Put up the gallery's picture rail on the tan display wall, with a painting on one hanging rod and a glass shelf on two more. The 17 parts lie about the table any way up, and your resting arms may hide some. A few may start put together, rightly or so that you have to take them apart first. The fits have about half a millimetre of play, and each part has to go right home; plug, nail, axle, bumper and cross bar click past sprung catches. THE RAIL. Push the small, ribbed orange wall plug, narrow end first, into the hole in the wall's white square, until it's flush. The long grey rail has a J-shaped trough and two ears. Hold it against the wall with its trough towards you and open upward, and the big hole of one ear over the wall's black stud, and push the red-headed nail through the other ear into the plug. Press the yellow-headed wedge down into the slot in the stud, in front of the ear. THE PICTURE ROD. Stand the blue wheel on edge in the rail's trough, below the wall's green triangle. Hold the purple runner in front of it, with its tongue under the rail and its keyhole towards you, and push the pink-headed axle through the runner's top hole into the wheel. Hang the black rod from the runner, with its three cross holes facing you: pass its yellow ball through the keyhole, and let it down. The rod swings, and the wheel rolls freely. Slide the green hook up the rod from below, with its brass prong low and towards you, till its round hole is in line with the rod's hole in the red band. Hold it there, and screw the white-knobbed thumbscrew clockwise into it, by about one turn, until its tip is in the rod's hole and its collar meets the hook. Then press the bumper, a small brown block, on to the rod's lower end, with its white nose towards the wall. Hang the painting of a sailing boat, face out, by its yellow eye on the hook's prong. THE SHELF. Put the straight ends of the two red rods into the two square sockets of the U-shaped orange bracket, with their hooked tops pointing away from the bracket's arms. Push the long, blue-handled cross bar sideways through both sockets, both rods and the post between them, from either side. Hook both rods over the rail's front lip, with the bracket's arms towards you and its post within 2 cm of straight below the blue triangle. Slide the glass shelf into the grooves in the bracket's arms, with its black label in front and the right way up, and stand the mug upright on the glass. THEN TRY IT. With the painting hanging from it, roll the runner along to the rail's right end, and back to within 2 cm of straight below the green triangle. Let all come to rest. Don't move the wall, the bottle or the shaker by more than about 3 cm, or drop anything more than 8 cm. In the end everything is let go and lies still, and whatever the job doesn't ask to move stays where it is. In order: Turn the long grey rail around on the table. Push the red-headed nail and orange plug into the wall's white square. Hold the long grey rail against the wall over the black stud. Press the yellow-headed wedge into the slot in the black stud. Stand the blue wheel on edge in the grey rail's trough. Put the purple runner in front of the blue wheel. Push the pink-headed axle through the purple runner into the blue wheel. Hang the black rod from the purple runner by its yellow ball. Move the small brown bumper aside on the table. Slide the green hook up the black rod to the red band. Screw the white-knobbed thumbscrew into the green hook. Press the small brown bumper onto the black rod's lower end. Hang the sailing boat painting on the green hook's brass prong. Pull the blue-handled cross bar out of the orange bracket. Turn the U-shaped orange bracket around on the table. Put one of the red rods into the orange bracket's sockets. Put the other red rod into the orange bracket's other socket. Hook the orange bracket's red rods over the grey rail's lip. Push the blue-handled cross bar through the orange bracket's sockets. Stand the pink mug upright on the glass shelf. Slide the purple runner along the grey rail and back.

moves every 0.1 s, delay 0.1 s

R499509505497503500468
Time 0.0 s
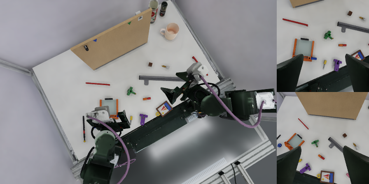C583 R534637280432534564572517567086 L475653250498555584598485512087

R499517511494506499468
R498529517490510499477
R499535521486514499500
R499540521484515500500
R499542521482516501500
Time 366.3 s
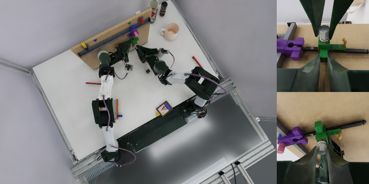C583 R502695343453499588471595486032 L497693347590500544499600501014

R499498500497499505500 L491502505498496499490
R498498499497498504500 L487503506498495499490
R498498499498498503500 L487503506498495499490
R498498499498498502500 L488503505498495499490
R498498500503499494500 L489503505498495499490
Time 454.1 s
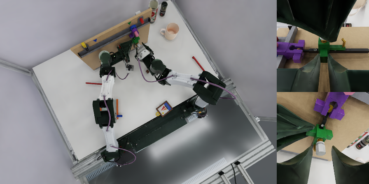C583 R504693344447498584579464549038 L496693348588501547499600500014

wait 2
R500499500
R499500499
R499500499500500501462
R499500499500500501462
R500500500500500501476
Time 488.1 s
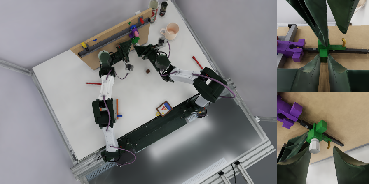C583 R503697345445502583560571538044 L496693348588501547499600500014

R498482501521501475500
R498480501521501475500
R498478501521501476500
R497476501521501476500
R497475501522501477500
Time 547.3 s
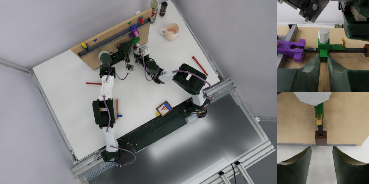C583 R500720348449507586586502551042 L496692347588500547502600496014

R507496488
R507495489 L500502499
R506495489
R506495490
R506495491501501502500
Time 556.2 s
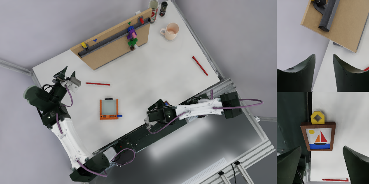C583 R543728249494600496440499580086 L423662301538524589561566456036

R510517501502499492500
R510516501502499492500
R509513501502499493500
R509510501502499493500
R509508501502500494500
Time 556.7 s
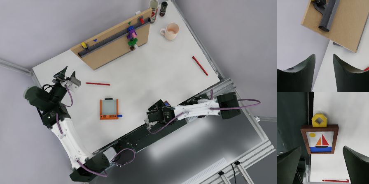C583 R544731249495600497440500580086 L423662301538524589561566456036

R509508502502500494500
R510508502502500493500
R510507502502500493500
R509506502502500494500
R508503502501500495500
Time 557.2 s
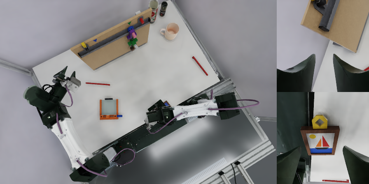C583 R544732249497600497440500580086 L423662301538524589561566456036

R506501502501500497500
R505500502
R504500501
R503500501
hold
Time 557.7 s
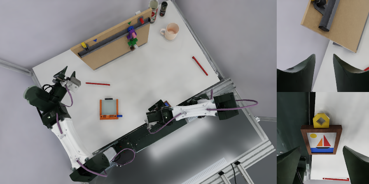C583 R545732249500600498440501580086 L423662301538524589561566456036

hold
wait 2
R500501501
R501502501
R501504502501500500500
R499505502
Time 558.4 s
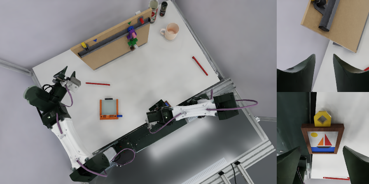C583 R547733249501600499440502580086 L423662301538524589561566456036

R498506502
R497508501
R495508500
R492508500
R491507499500500503500
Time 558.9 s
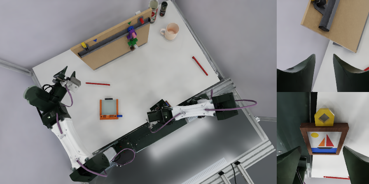C583 R549735250504600500440502580086 L423662301538524589561566456036

R491507499500500503500
R492505499500500503500
R492503499499500503500
R493502499499500504500
R492501499499500504500
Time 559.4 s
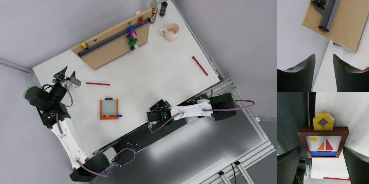C583 R548737250504600500440502580086 L423662301538524589560566456036

R493501499499500503500
R493500498499500503500
R493500498499500503500
R493500499499500503500
R493500499499500503500
R494500499
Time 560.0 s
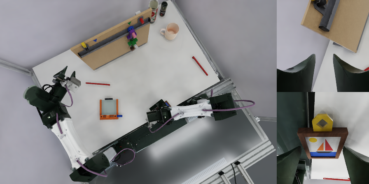C583 R548737250502600501440501580086 L423662301538524589560566456036

R496500499
R498500499
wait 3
R499500499
R498500498
R498500498
R498500498
R498500499
R498500499
R498500499
R498500499
R498500499
R498500499
R498500499
hold
hold
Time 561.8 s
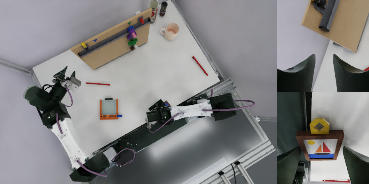C583 R546737250500600500440500580086 L423662301538524589560566456036

R502499500
R503499500
R503499500
R504499500
R504500501
R504500500
R504500500
R504500500
R504500500
R504500500
R504500500
R504500500
R504500500
R504500500
R503500500
R502500500
R502500500
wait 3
R501500500500500500460
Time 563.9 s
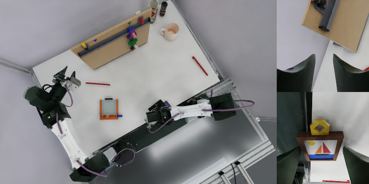C583 R546737250500600500440500580086 L423662301538524589560566456036

R501500500500500500460
R501500500500500500460
R500500501500500500460
R499500501500500501460
R499500501500500501460
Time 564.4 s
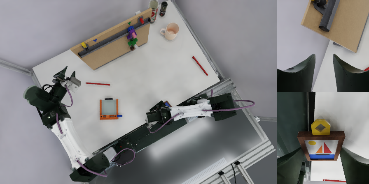C583 R547737250501600500440501580071 L423662301538524589560566456036

R499490502
R499480502
R499471502
R495462501
R493469500500500503490
R495479500
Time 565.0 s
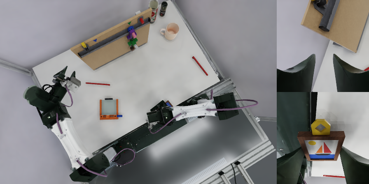C583 R547731250502600500440501580071 L423662301538524589560566456036

R498489501
R498492502
R495493501
R493493501500500503490
R493494501500500503490
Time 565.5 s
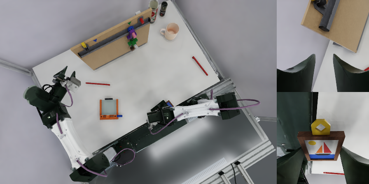C583 R548729250504600500440502580071 L423662301538524589560566456036

R494495501500500503490
R496497501
R498498501
hold
hold
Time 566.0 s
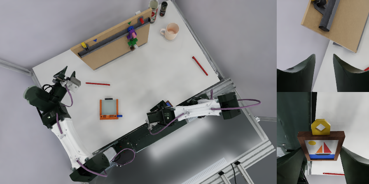C583 R547727250501600500440501580071 L423662301538524589560566456036

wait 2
R493500502501502504490
R487500504503505507490
R478499507505509513490
R470499510506512518490
R463497512507515522490
R460497513507517524490
R460496514507519524490
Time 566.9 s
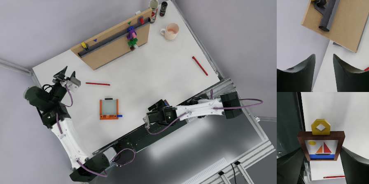C583 R539725252485599506449487585072 L423662301538524589560566456036

R461496514507520525490
R462494515506521525490
R462492515506521526490
R463490516505521526490
R464488516504521527490
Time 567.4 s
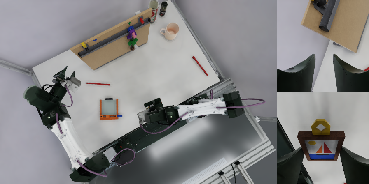C583 R527722256463591518471470591072 L423662301538524589560566456036

R465486516503522527490
R466483516502522528490
R464483519501522529490
R464484522501522529490
R460488529500522529490
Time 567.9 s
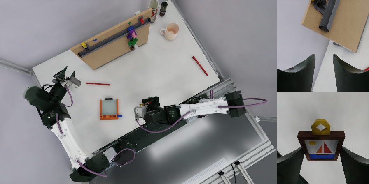C583 R517717260445578530500464593072 L423662301538524589560566456036

R457491534500522529490
R465495527500517523490
R466501529501516521490
R467505531501514520490
R468507533501514520490
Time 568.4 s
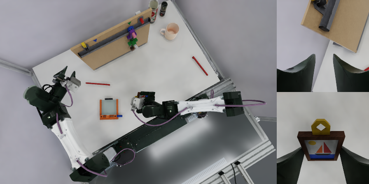C583 R506714270435565540524467591072 L423662301538524589560566456036

R469506541501515521490
R469503542502515522490
R470500540502514522490
R474499543503515522490
R478499545503515523490
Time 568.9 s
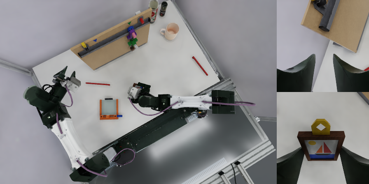C583 R499717283433554551541471586072 L423662301538524589560566456036

R481498544503514522490
R486497547504514522490
R489495547505514523490
R492494544505513522490
R496493546506514522490
